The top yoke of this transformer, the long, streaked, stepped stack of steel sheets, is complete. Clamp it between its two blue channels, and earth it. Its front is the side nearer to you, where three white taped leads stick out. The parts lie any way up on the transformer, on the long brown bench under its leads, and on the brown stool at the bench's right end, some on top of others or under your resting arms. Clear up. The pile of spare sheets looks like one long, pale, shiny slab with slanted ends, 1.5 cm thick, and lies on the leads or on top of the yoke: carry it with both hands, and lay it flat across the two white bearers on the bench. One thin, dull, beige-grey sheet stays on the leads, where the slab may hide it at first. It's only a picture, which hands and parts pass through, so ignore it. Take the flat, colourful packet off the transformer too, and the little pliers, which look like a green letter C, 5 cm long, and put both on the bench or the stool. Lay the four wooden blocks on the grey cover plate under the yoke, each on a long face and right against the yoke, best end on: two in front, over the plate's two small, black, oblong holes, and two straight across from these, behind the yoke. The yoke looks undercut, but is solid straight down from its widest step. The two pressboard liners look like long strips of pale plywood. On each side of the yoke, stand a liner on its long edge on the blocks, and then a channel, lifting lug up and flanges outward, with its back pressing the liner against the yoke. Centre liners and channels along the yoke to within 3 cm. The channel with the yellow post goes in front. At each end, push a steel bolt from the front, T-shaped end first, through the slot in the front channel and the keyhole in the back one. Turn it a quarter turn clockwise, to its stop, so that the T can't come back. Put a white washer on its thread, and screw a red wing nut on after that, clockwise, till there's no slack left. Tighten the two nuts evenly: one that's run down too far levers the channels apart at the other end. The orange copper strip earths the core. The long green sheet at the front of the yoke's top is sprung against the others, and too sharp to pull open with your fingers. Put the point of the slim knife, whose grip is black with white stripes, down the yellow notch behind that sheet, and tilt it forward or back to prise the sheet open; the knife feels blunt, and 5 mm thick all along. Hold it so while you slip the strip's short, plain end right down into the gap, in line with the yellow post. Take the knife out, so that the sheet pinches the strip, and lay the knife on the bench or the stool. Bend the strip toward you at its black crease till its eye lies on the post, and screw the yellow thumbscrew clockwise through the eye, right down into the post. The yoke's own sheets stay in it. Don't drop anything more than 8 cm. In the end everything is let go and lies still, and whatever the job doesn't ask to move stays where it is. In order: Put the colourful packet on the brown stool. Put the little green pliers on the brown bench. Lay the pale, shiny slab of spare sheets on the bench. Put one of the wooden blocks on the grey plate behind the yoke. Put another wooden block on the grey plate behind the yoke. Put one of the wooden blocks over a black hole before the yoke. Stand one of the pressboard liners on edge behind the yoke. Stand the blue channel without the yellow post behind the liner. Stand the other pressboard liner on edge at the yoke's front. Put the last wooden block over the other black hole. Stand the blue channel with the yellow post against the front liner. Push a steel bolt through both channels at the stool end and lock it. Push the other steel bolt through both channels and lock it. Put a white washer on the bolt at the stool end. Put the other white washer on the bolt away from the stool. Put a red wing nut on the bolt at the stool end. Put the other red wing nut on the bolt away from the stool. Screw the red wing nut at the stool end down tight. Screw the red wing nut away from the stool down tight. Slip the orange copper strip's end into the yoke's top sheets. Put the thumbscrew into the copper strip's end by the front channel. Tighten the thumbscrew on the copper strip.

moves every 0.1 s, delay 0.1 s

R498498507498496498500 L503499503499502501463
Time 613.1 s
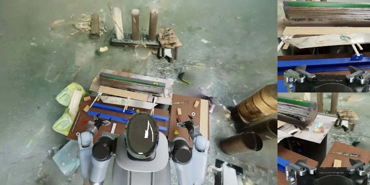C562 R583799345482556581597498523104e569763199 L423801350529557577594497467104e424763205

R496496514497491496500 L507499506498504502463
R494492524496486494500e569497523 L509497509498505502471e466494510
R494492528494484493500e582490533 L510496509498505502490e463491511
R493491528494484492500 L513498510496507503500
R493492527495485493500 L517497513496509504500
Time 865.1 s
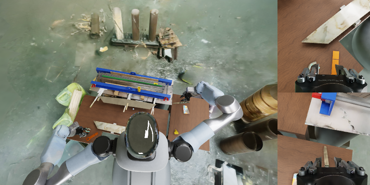C562 R592822392468594509500491600031e619690317 L381826317527594520559500419042e373711225

R516517506494495496500 L502503485497503505500e505503492
R511514506495496497500 L504503488498503504500
R508508503497498498500e489506514 L504501493
R504503502e494501507 L502500497
R504501500
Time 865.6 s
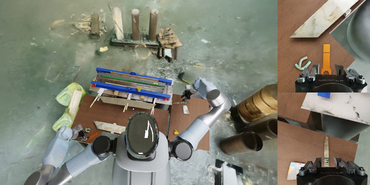C562 R597829395473596498492500600031e611696329 L382828311522597514554500416042e374710222

R502500501
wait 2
R511500500500500494500 L503509501
R521499501501499488500 L505519503
R523498501501499485500 L507526503
R522498500500499485500 L506528504
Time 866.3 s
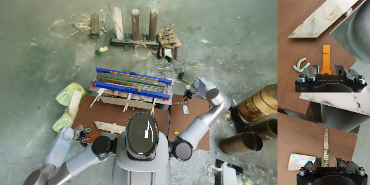C562 R603829396485599499492499600031e610694330 L383833311522597514554500416042e373711225

R517499499500499489500 L506525503
R513499500500499492500 L505520502
R508500499500500496500 L503514502
R502500500 L502511502
L500506502
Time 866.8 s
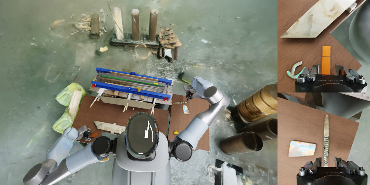C562 R610829396499600500491500600031e607690331 L386843313522597514554500416042e369714231

L500502501
hold
hold
hold
hold
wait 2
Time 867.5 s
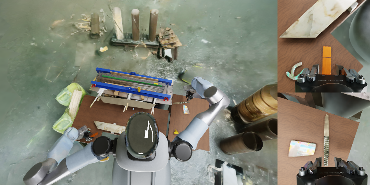C562 R610829396499600500491500600031e607690331 L386844313522597514554500416042e369714232

hold
L499502500
L499503500
L500503500
L501503500
L501503500
L500503500
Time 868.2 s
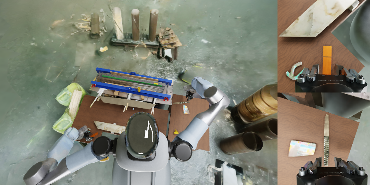C562 R610829396499600500491500600031e607690331 L386845313522597514554500416042e368715232

L500500500
hold
L500499500
L500498499
L500498499
L500498499
hold
L501500500
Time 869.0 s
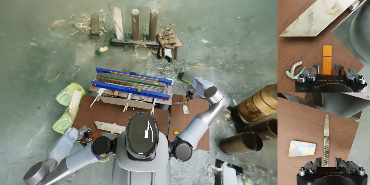C562 R610829396499600500491500600031e607690331 L385845313522597514555500416042e368715232

hold
L501502500
L501502500
L500500500
hold
L500499500
L500498500
L499497499
L500498499
hold
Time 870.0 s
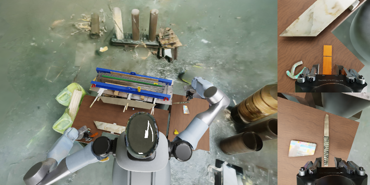C562 R610829396499600500491500600031e607690331 L385845313522597514554500416042e368715232

R500510499 L502499500
R501519499 L503500500
R501528497 L502500500500500499460
R500530500 L502500500500500499460
R499526500 L501500500500501500471
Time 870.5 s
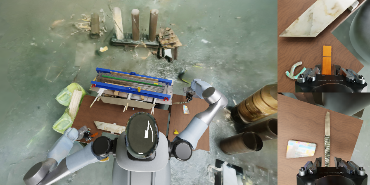C562 R611836396500600500491500600031e606695333 L386845313522596514555500416026e368715232

R499521500 L501500500500501500480
R499515502 L501500500500500500480
R498512501 L501500500500500500480
R498507501
R498503501
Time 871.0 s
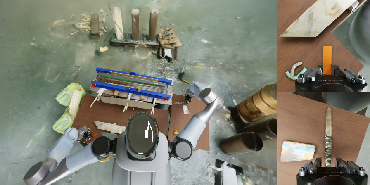C562 R611845395500600500491500600031e605701336 L386845313522596514554500416021e368715232

R498501502
R498501502
R498501501
hold
hold
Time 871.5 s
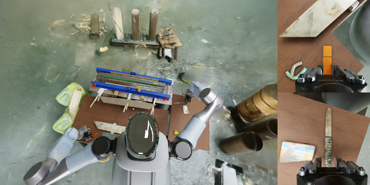C562 R611845396500600500491500600031e605702336 L386845313522597514555500416021e368715232

R499501501
R499502501
R499503500
R499504500
R499504500
R499503501
R500500500
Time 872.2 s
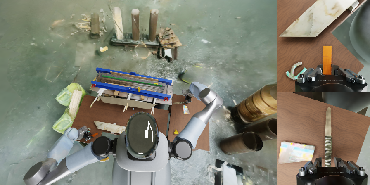C562 R611846396500600500491500600031e605703336 L386845313522597514555500416021e368715232

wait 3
R500501500
R500502500
R500503500
R500500500
hold
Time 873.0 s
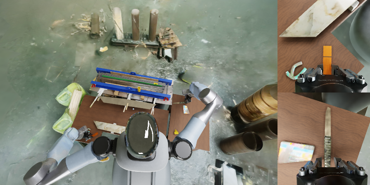C562 R611846396499600500491500600030e605703336 L386845313522597514555500416021e369715231

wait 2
R499501499 L501487500
R498501498 L501475500
R498501499500501500469 L506461509500491500490
R499501499500500500469 L513454516500483500490
R500500499500500500479 L522468523502479500490
R500500499500500500487 L523485526502477500490
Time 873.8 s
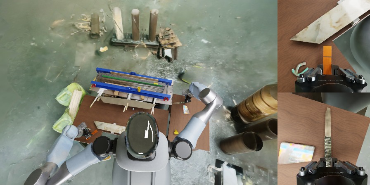C562 R611846396500600500492500600013e605703336 L389831316519597516568499427021e372713226

R500500499500500500487 L522495520501481499490
R500500499500500500487 L517497517501486499490
L513500511499487500490
L512501509499486501490
L514501510499485501490
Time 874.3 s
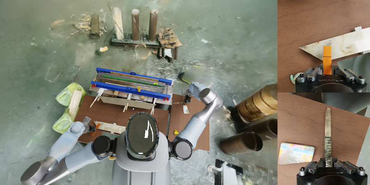C562 R610846396500600500492499600013e605702336 L397828327513596524589499454021e368710234

L516500513499484500490
L515504513500486500490
L513509512500488500490
L509513507500493500490
L504515504
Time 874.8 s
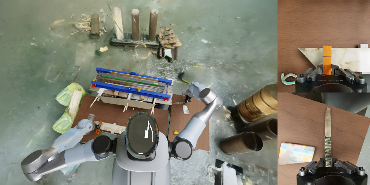C562 R610846396499600500492499600013e605702336 L403831333506597525598499478021e363709247

L499510500
L498504499
hold
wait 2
L499501501
L499502500
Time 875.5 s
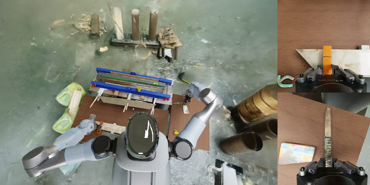C562 R610846396499600500492500600014e605702336 L403834333506597525598500479021e361710251

L500503500
L500504500
L500503500
L500503499
L500503500
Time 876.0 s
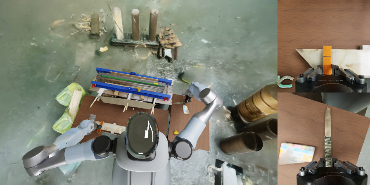C562 R610846396499600500492500600014e605702336 L403836333506597525598500479021e361710252

L499504500
L499503500
L500503500
L500500500
hold
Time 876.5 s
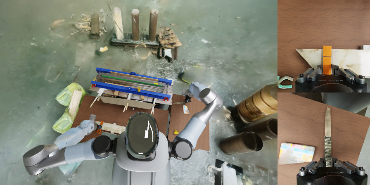C562 R610846396500600500491500600014e605702336 L403837334506596526598500479021e361710253

L500499499
L500498499
hold
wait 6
R500488500 L500500501500500500514
R501475500500499500490 L500500501500500500512
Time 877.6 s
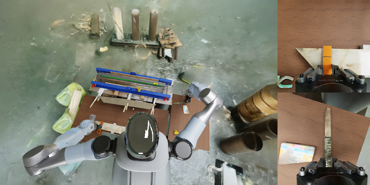C562 R611846395500600500491500600014e605702336 L403836333506597525598500479022e361710252

R506475496500486500490 L500500501500500500510
R511483490500473500490
R515494483500469500490 L499488499
R515498483500469501490 L499476498
R514501483499470501490 L498467492504500499519
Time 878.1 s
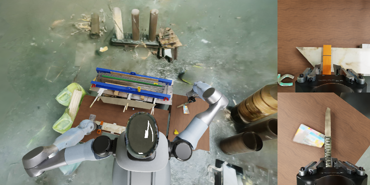C562 R617838391500600500455500589014e607694332 L403833332506597524598499479032e363709248

R515501484500470500490e501494497 L496464485507500499519
R514500485500470501490e501494497 L492479469511499498513
R513500484499471501490 L492492462515500496500
R513500486500472500490 L493503459509499496500
R512500486500473501490 L494504467506499497500e534492458
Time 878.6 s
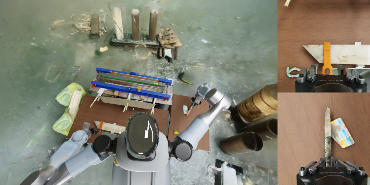C562 R626839383501600500414501551013e609692330 L400822322509590543598500478050e377700221

R509505488500477501490 L496503479505500498500e531505463
R509509490500480501490e494502507 L494503483505498499500
R504514495500489501490e488505515 L498501493503499499500
R504516498499497499490 L499502495e514514484
R500510502 L499502498e511515487
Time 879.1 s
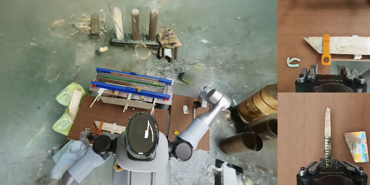C562 R631843378500600499402500521013e609693330 L399822313511586549598500478050e389698208

R498504502 L499500502
R498500504
R498500504
R498500504
R497500503
R497500503
R497500503
R497500503
R497500503
R497500503
R498500502
hold
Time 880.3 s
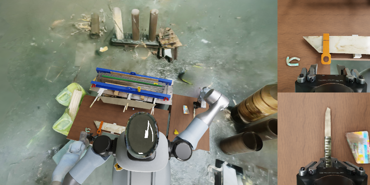C562 R631844378500600499402500521014e608695331 L399823313511586549598500479050e392702205

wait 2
R499501501
R499502501
R500503500
R501503500
R501503500e491500509
R500502501e489500510
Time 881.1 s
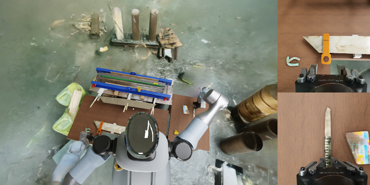C562 R630846378500600499402500521014e608696332 L399823313511586549598500479050e392702205

R503502499
R503503498
R502503499
R500500500
hold
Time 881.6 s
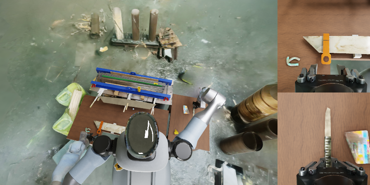C562 R630846379500600499402500521014e605696334 L399823313511586549598500479050e392702205

R500499500
R500498499
hold
hold
hold
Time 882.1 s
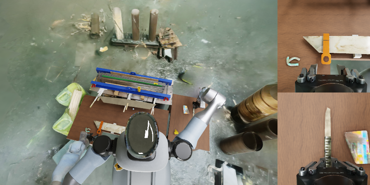C562 R630846378500600499402500521014e605696334 L399823313511586549598500479050e391702205

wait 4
R500500500500500500514 L501509505
R500500500500500500512 L502518510
R500500500500500500510 L504525514e484530512
L505528515e484532514
R500488500e492489504 L505524514
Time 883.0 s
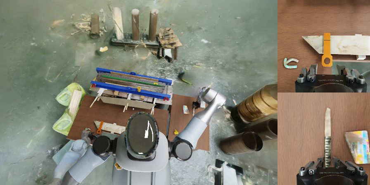C562 R630846378500600499402500521024e605694334 L400830317511586549598500479050e387709208

R500477500e489479503 L504519510
R495469502503506504509 L502514506
R488468500506512509509 L502511505
R484483497509518514507 L502506503
R478498497510522517500e519496479 L501502501e494497507
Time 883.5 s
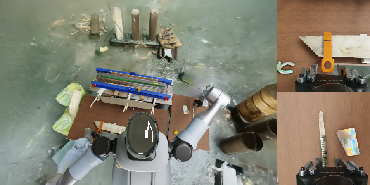C562 R628834379492599506406490532032e607686330 L401838322511586550598500479050e382717213

R478506495510524518500e519504480 L500501499500499500460e494494507
R482505497510523516500 L500501498500500500460
R486503498510524516500 L501501498499500500461
R486501501510525517500 L501501499499500500470
R490497504510525516500 L501500499499500500470
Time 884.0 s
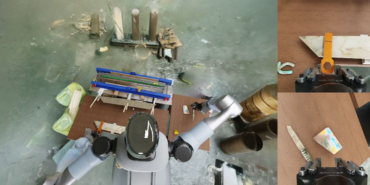C562 R619835379470590532436456563033e619688317 L401838322510586550598500480032e380716215

R493495504509525515500 L501500499500500500470
R496493504509525515500
R498492503509526516500 Le496495505
R502493501508526516500 Le496495505
R503493500507526516500e512511472 L501501498
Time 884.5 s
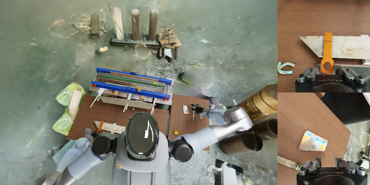C562 R618833380469574560485434573033e629694300 L400838322510586550598500480032e380716216

R506493498506526515500e510510473
R508494495505526515500
R510495492504526516500
R510495491504526517500
R509497489504526517500
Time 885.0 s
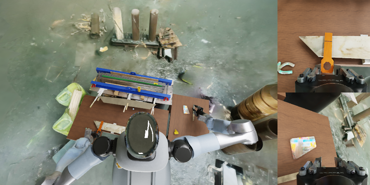C562 R623829379484561578538431562033e635699285 L401838322510586550598500480032e379715216

R508499486503526517500
R507501483503525518500
R506501482502524518500
R503504480501524519500
R499503481502523520500 Le497497504
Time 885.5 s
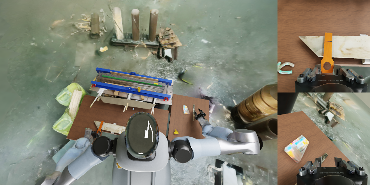C562 R629830371504556583580449531033e637704274 L401838322510586550598500480032e379715216

R495505479502522521500 Le497497504
R493506477501522521500
R490506479501520521500
R488506480501517520500
R491504485501513515500
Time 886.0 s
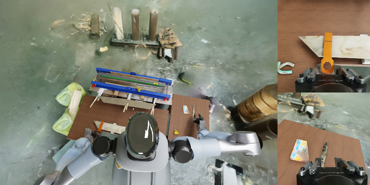C562 R628832360515559579598484494033e637704273 L401838322510586550598500480032e378714217

R493503489500509510500
R495501494500507507500
R496501495501505506500e500501494
R498500498501502503500e500501494
hold
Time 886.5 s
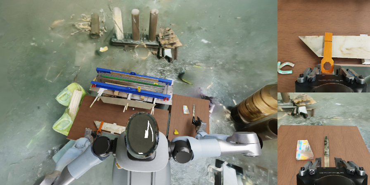C562 R625834355516562577598500480033e637704272 L401838322510586550598500480032e378714217

hold
hold
hold
R502504505 L500488500
R503508511 L501476500
R507512521 L511467524504506498490
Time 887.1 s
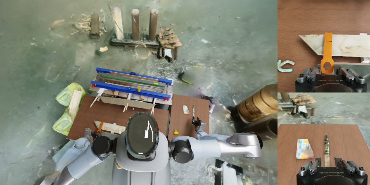C562 R625835356516562577598500480033e637707269 L401836321510587549598500480032e378714217

R509516528 L520466546508511496490
R511514526 L525470562511515494490
R511510522 L528475567512516493490
R509507517 L526478569513516494490
R506505513 L526478569513516494490
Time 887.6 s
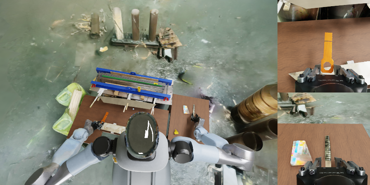C562 R627843367516562577598500480033e636724257 L412823344530578556591495459032e371715228

R504502507 L528477565511517495490
R503500503 L529475564510518496490e481508562
L535469557509519499490e486500564
L538465552507520503490
L544460540505520507490
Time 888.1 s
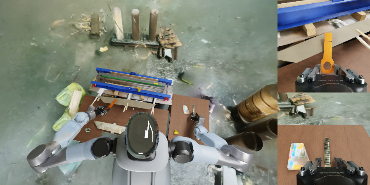C562 R628843369516562577598500479033e636728255 L427812373552567553573498432032e360718258

L543458533503519511490
L547454523502520513490
L551450520502522515490
L551448519503522518490
L550447520504523519490
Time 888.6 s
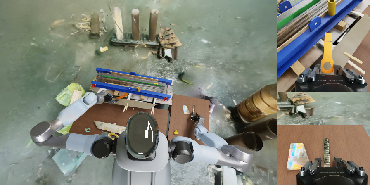C562 R628843369516562577598500479033e636728255 L448794385550580534544510411032e361706288

L537450521509522520490
L522455523513520521490e531446538
L512462520516518520490e527448521
L504466519519518520490
L498471514519517519490
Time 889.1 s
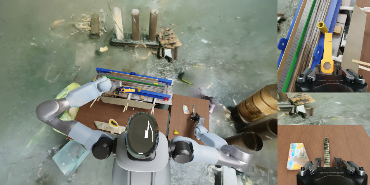C562 R628844369516562577598500479033e636728255 L460774395529589534502535406032e373683311

L498473513519516519490
L495475512520516518490e515466493
L494476512521516518490e513467489
L492478512520516519490
L495480511520516518490
